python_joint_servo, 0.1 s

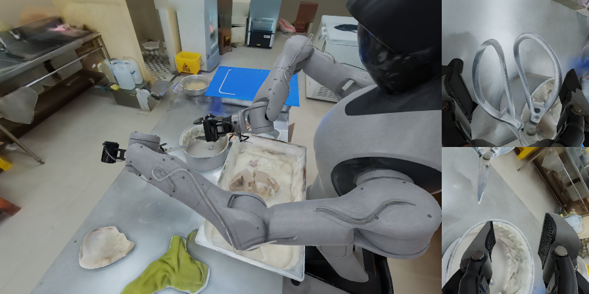R joints 26 -73 -24 -108 -33 49 47, 535 46 281, 91 28 -31, 42 -58 70, 50. L joints 16 -76 -67 -49 27 26 -66, 700 176 224, 57 -42 -71, 18 -78 60, 95. Camera 252 495 773, 25 -62 -75, -93 -38 0
right.servo_j([0.453, -1.270, -0.416, -1.876, -0.577, 0.860, 0.814])
right.gripper.move(0.050)
left.servo_j([0.273, -1.318, -1.178, -0.851, 0.477, 0.460, -1.157])
left.gripper.move(0.095)

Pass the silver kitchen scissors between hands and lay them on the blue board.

left.servo_j([0.203, -1.374, -1.184, -0.764, 0.405, 0.427, -1.115])
left.gripper.move(0.054)
